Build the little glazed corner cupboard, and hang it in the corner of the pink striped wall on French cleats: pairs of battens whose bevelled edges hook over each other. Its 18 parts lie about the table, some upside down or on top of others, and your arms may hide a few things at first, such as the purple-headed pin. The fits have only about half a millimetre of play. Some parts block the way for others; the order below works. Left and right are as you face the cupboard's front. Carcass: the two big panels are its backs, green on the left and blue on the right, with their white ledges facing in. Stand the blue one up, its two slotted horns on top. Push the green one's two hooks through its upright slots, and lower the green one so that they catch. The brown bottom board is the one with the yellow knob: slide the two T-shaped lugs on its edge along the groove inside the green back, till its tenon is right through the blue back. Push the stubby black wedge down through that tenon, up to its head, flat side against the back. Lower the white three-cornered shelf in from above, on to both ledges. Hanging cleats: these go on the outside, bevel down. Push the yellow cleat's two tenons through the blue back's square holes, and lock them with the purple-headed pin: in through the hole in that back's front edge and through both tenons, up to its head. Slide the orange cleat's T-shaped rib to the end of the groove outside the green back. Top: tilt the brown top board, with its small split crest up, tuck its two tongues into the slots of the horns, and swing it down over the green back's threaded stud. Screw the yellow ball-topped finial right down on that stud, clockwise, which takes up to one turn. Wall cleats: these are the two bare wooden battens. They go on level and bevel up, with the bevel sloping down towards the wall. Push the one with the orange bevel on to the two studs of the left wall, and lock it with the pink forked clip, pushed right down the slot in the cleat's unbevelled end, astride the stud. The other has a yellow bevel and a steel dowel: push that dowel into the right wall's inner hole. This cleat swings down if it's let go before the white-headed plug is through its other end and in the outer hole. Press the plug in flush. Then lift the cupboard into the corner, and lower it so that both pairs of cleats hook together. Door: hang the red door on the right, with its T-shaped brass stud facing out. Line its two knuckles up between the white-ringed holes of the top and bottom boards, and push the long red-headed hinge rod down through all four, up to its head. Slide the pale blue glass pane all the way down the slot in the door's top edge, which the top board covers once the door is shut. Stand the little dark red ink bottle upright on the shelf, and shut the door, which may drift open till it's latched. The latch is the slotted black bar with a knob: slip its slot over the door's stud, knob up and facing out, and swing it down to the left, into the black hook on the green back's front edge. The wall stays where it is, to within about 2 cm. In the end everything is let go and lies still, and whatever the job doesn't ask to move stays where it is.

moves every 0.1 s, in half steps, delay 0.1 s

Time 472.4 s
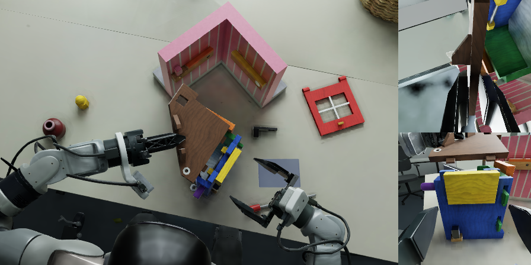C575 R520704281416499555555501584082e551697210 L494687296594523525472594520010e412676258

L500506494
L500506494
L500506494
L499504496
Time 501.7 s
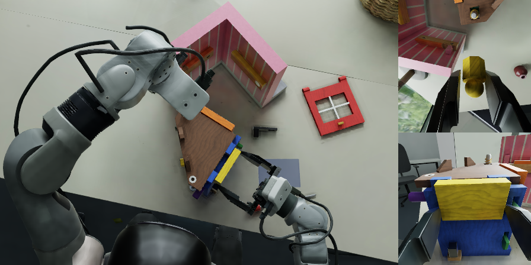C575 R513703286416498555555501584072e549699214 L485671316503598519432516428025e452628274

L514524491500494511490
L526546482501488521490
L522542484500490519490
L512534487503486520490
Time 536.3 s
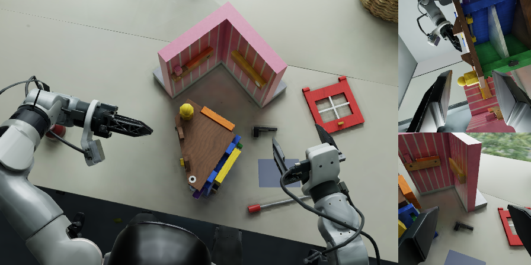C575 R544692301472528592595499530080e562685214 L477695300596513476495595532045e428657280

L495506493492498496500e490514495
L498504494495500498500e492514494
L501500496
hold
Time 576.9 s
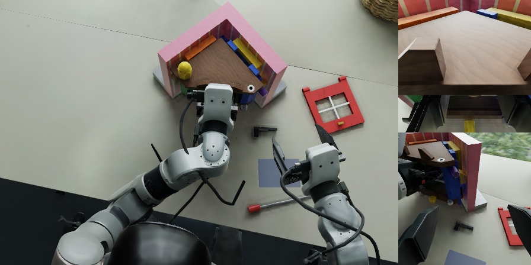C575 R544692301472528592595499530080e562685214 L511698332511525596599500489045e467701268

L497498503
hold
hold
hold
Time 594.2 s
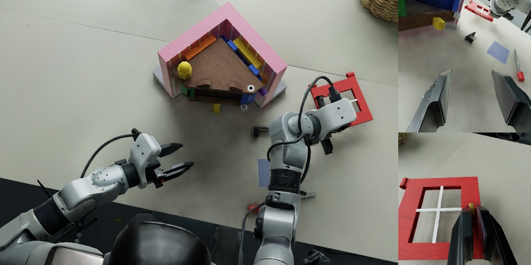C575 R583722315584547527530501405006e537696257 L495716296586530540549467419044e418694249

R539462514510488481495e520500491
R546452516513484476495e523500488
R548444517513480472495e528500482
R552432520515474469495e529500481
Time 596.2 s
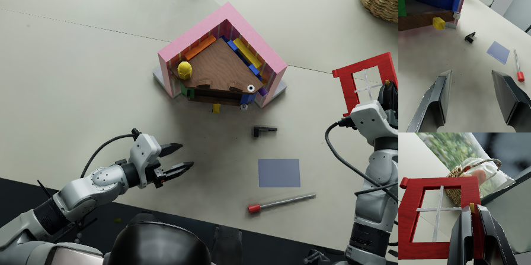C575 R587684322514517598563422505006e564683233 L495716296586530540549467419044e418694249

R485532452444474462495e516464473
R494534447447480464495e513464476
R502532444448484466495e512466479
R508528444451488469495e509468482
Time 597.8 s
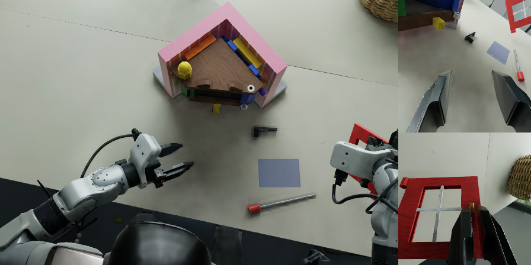C575 R583700299511578561515438577006e568670224 L495716296586530540549467419044e418694249

R509490501
R502496499
R500500500
R470496500500496500495
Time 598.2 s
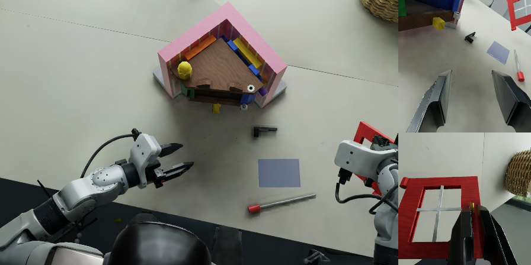C575 R585698299512577563517436575006e568670224 L495716296586530540549467419044e418694249

R439490502502492499495
R418486501504490499495
R442488504504494501495
R441490502504490501495
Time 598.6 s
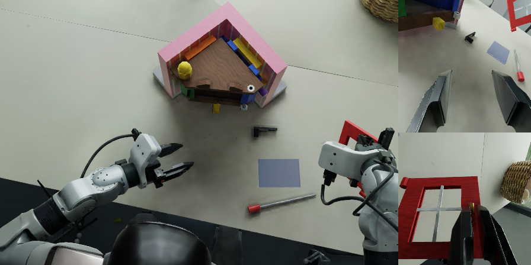C575 R576697299510576564513435575006e568670223 L495716296586530540549467419044e418694249

R432496501505484502495
R414494503509478501495
R411496502511472500495
R412498503513466500495
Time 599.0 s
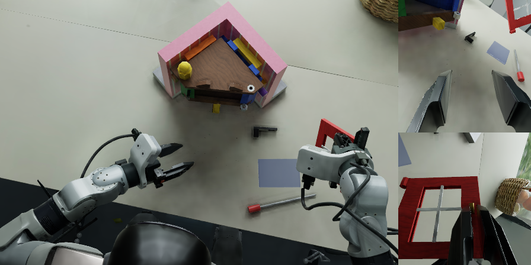C575 R564695300503573568506432573006e568671223 L495716296586530540549467419044e418694249

R434502500508472499495
R437502503510470499495
R433506502512466498495
R426510501512458498495
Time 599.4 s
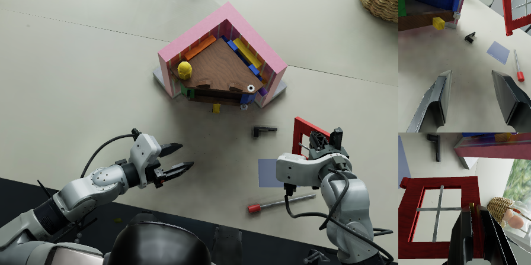C575 R551694300489568573491426567006e568673222 L495716296587530540549467419044e418694249

R428512500512456498495
R434514498512454498495
R440516498509456497495
R444516497509456497495
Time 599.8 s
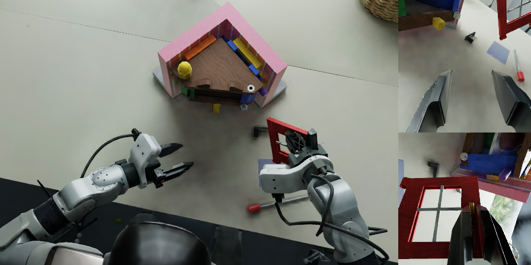C575 R540695301471562573474422556006e567675223 L495716296587530540549467419044e418694249

R444516498509456497495
R446516498507454495495
R448516497506454494495
R449520495504454494495
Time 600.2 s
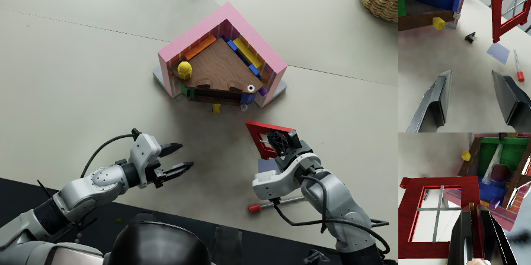C575 R532696301457559569459420543006e567676225 L495716296587530540549467419044e418694249

R451522494504456492495
R453522493504456492495
R455522493503456490495
R457524492500456489495
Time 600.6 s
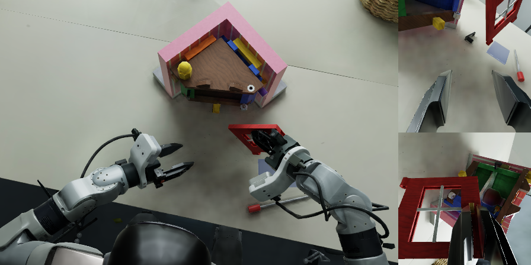C575 R524697301443558558444421524006e566677233 L495716296587530540549467419044e418694249

R457522492500456487495
R458524489499456485495
R458524489499456485495
R461524491497456484495
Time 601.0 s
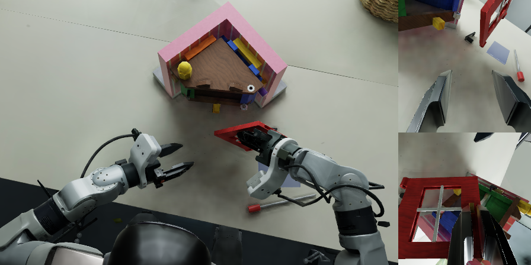C575 R518699301436562546434425509006e564677241 L495716296587530540549467419044e418694249

R461522491496456482495
R462524490495458479495
R464526489496460476495
R465524491495462474495
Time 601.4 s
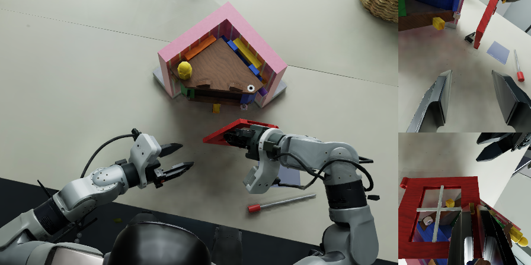C575 R512702301434569530426433491006e560676251 L495716296587530540549467419044e418694249

R467524490494462472495
R467524490494464470495
R469524490493466468495
R478518493495478479495
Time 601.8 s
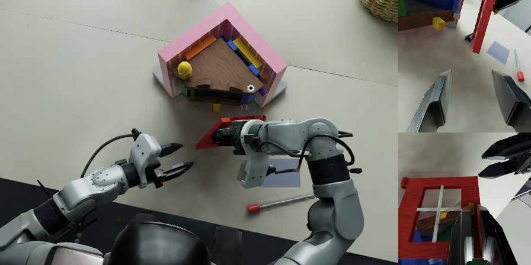C575 R506704301441579515420446475006e554672260 L495716296587530540549467419044e418694249

R483516493495482479495
R483514493495484479495e473466526
R475510494496480478495e468460528
R485512493495488485495
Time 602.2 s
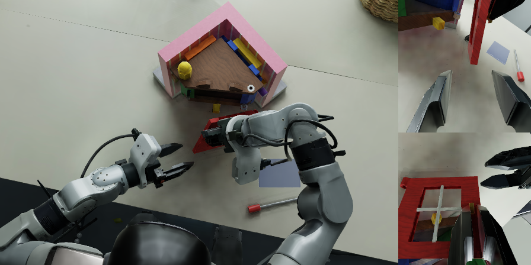C575 R504706300451587508417456467006e549668265 L495716296587530540549467419044e418694249

R487516494495490485495
R484510497496490482495
R478508497497488480495
R482508496497488480495
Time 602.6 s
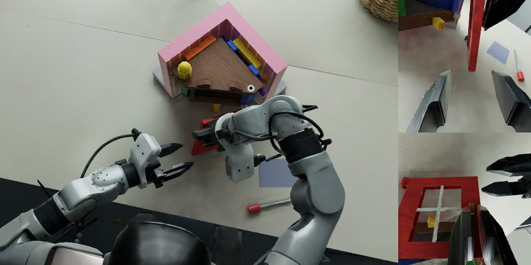C575 R502708300459591504415464463006e545664268 L495716296587530540549467419044e418694249

R488506496497492486495
R492502496497494492495e487482507
R495500498e496484501
hold
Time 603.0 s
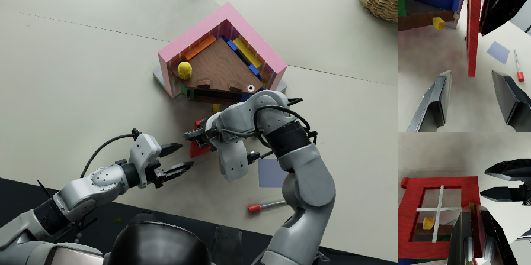C575 R500709300465594501414469459006e542662270 L495716296587530540549467419044e418694249

hold
hold
hold
hold
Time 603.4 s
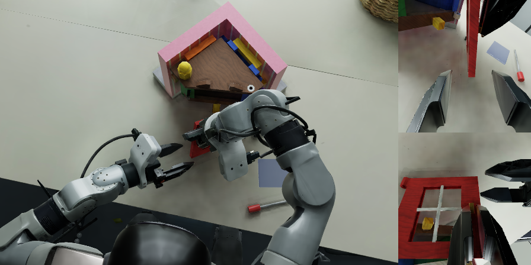C575 R500709300466594501414470459006e541661271 L495716296587530540549467419044e418694249

hold
hold
hold
hold
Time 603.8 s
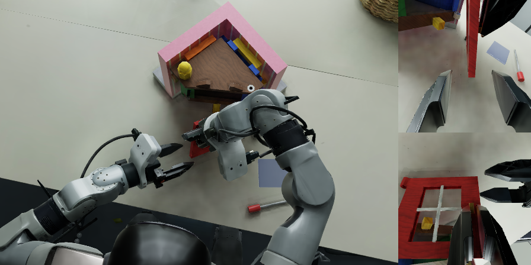C575 R500709299466594501414470459006e541661271 L495716296587530540549467419044e419695250

hold
L515506505
L526510512499500498500
L524514513
L518518509496498501500
L515514507
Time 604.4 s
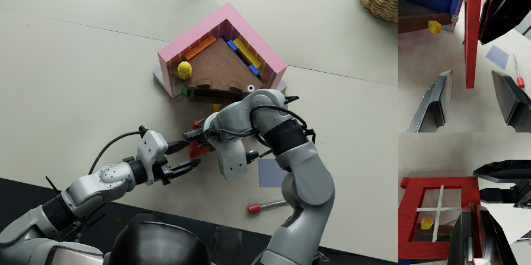C575 R500709299466594501414470459006e541661271 L499716297587528540548465420044e421697251

L515512507
L513510508
L513510508
L508508506
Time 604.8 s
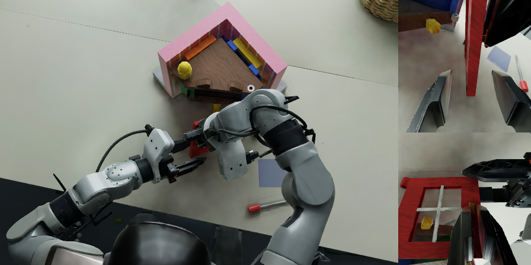C575 R500709300466594501414470459006e541661271 L502718298587528540548464420044e424699253

L508508506
L510508505
L508506506
L503506503
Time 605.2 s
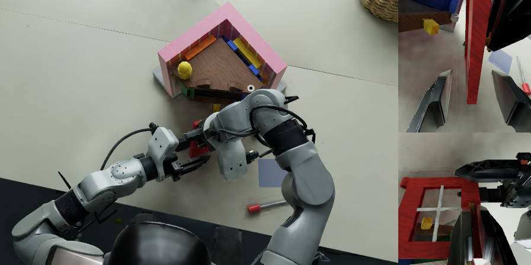C575 R500709300466594501414470459006e541661271 L504719299587529540548464420044e425700254

L501504502
hold
hold
L500502500500500500460
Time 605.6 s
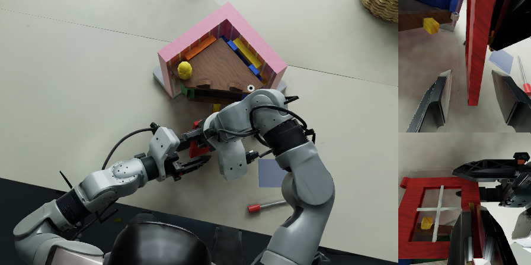C575 R500709300466594501414470459006e541661271 L504719299587529540549464420044e426700254

L500500500500500500460
L500500500500500500469
L500498500500500500489
L501498497500500500491
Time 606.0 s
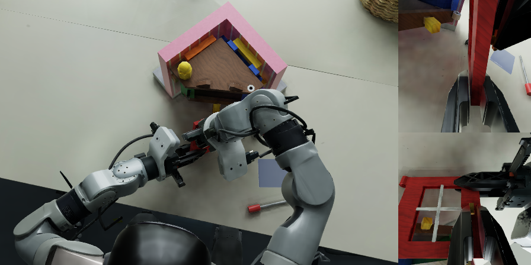C575 R500709299466594500414470459006e541661271 L504719300586530541549465420009e426700254

L501498497500500500491
L501498497500500500491
hold
hold
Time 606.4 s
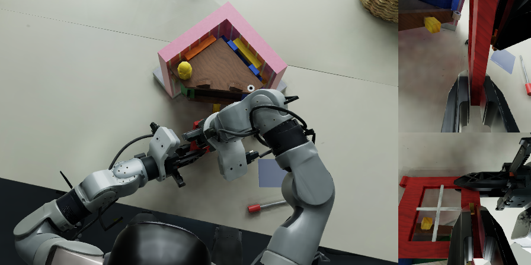C575 R500709299467594500414470459006e541661271 L504719300586530541550465421009e426700254

hold
hold
R500500500500502500536
R500500500500502500536
R499500498501500502527
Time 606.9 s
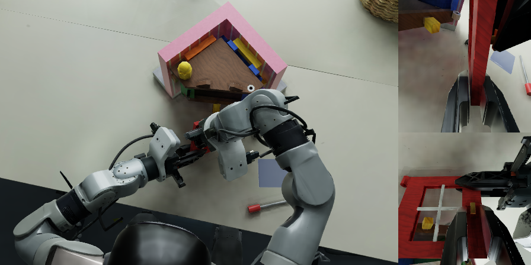C575 R500709300467594501414470459023e541661271 L504719300586530541550465420009e426700254

R497500499501500502508
R503502501
R503502503
R503502503
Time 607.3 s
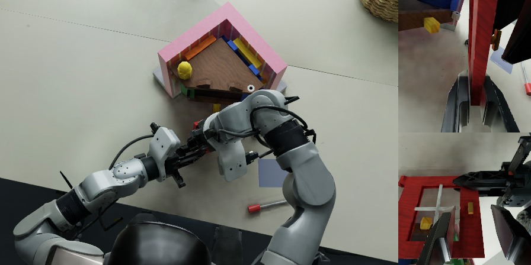C575 R499709299466594501414469459040e541660271 L504719299586530541550465420009e426700254

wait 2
R508482499
R515464501499498498500
R518448498
R518448490496496499500 L498502505
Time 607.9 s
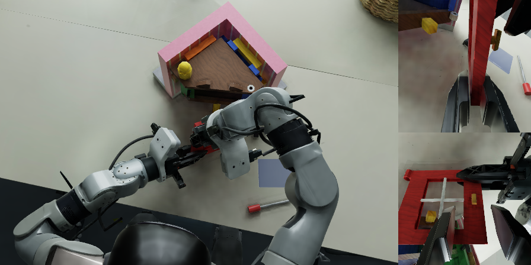C575 R501705301467594503413471460040e542658270 L504719299587529540548465420009e426700254

R511466490 L498502505
R505486490 L499502503
R499500492
R497498492
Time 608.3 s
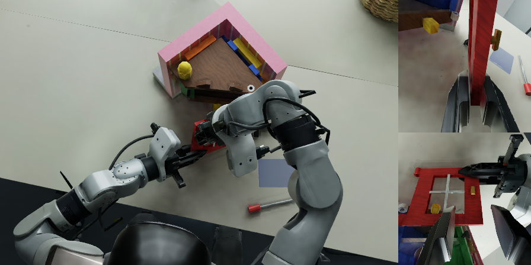C575 R503700300467594502413470460040e542654270 L504719299587530540549465420009e426700254

R498498494
R498498494
R499498496
hold
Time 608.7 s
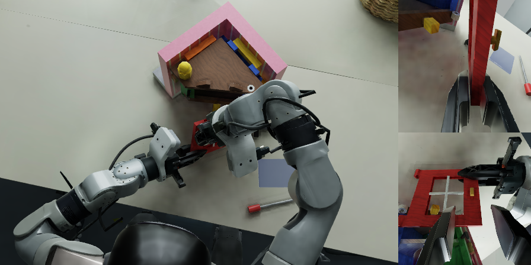C575 R503700300467594501414470459040e542654270 L504719299586530541549465420009e426700254

hold
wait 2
R509508490496514499508
R517516483489530500508
R522522473485540499505
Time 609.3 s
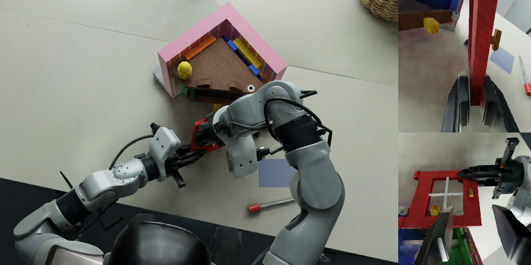C575 R505700299467594502411470467047e544653268 L504719299586530541549465420009e426700254

R518526468482542498500
R518524468482542498500
R519524470482542498500
R520522472483542500500
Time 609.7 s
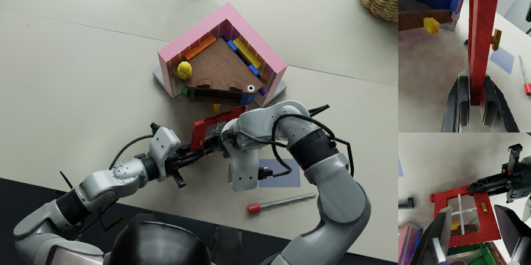C575 R509704294469595500405469492048e552651263 L504719299586530541549465420009e426700254

R522524471485544499500
R523526469482544498500
R522526467482544498500
R521526469482542498500
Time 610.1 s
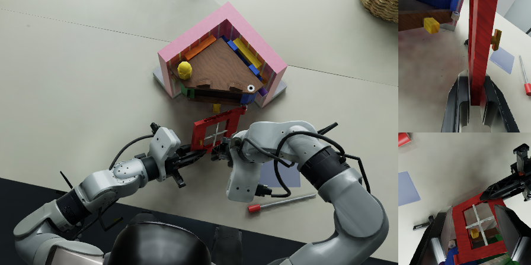C575 R513707289470595500406471520048e557651257 L504719299586530541549465420009e426700254

R523526469482542498500
R523528469482542498500
R525526468482544498500
R523526469482544498500
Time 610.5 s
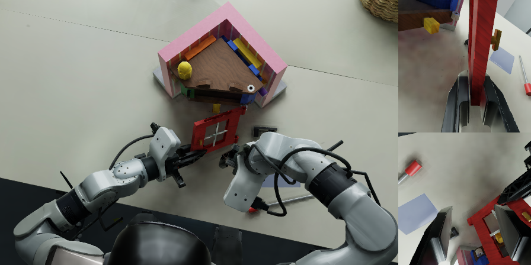C575 R517711284471596499415475546048e560651253 L504719299586530541549465420009e426700254

R523526469482544498500
R524528466482542498500
R524528466482542498500
R524526466482542498500
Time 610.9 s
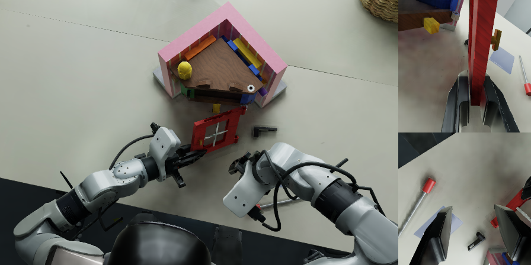C575 R521714280472596498427480566048e563651249 L504719299586530541549465420009e426700254

R522526467482544498500
R524526466482544498500
R524528466482542498500
R517520475489528498500
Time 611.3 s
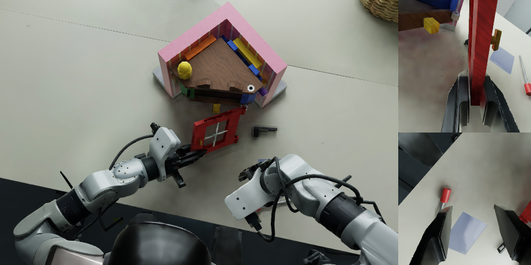C575 R526718275472596496449489586048e565651244 L504719299586530541549465420009e426700254

R514518478489524500500
R514516478489524500500
R517518475489526498500
R510514481491518499500
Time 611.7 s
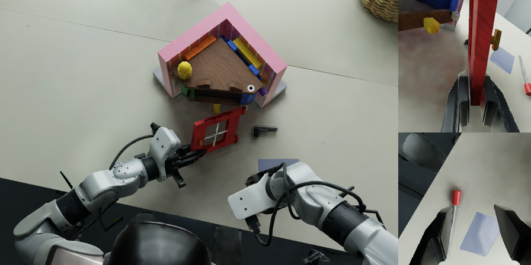C575 R528720272472596495463494593048e566652242 L504719299586530541549465420009e426700254

R509512482491514499500e505512490
R509512484491514499500
R511510488493516498500
R509508488495516498500
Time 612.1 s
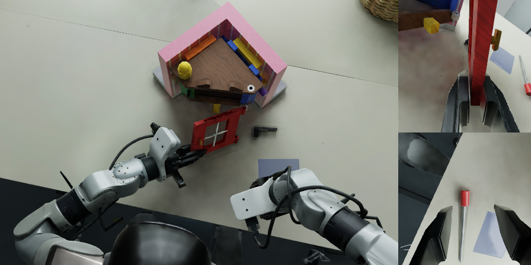C575 R529722270472596494472498596048e566653240 L504719299586530541549465420009e426700254

R509512484494516500500
R506510487496510499500
R505508490496506499500
R501506491
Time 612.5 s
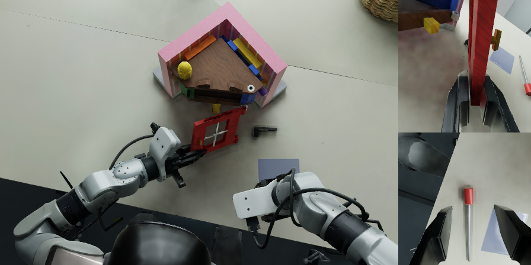C575 R530722269472596494478500598048e566653239 L504719299586530541549465420009e426700254

R501504491
R501504491
R499504492
R500504494
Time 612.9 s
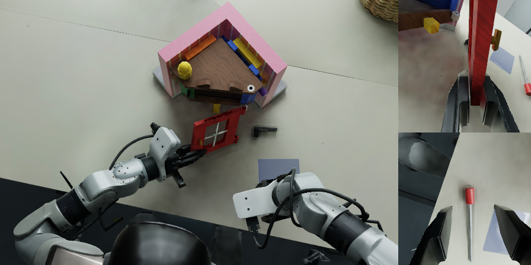C575 R530723269472596494479500598048e566653239 L504719299586530541549465420009e426700254

hold
hold
hold
hold
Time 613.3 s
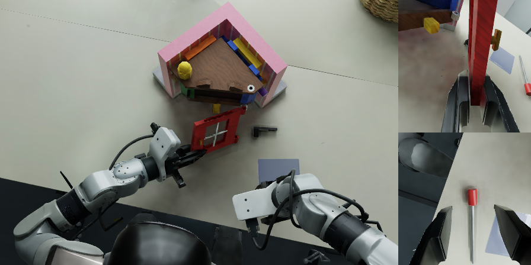C575 R530723268472596493479501598048e566654240 L504719299586530541549465420009e426700254

R499516503504500486500
R499530503507500472500
R500528500506500475500
R505524502508504474500
R506522504508504476500
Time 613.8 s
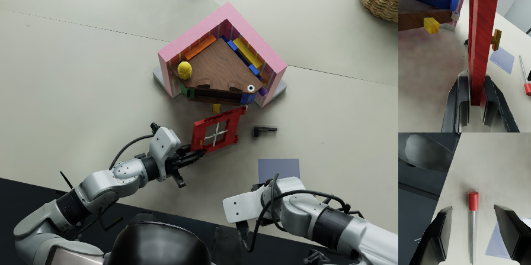C575 R530727268483598495479502598048e565656245 L504719299586530541549465420009e426700254

R502524499507502476500
R506520500503504484500
R506518498501502491500
R504514501
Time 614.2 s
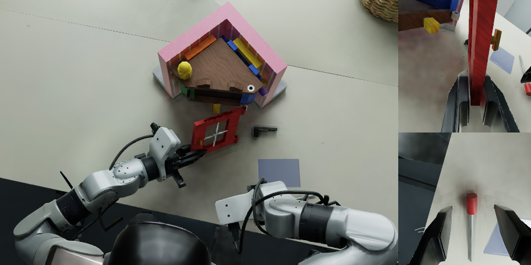C575 R529731268495600499479500598048e562659251 L504719299586530541549465420009e426700254

R503514501
R500516500
R500514500
R503508501
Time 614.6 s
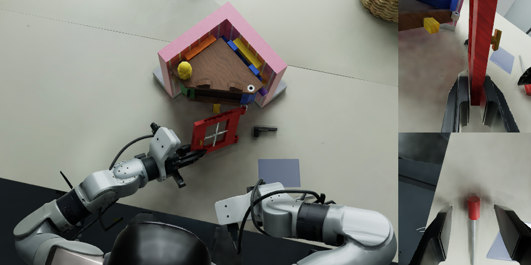C575 R529733268495600498480501598048e562660252 L504719299586530541549465420009e426700254

R503502503
hold
hold
hold
R502502499501500497460
